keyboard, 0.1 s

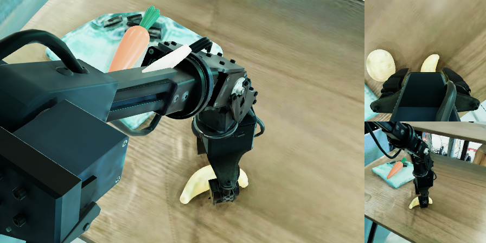R 32 559 310, 2 100 1, 22 1 -97, 55. Camera 575, 0 83 55, 100 0 0

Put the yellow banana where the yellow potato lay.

> x3
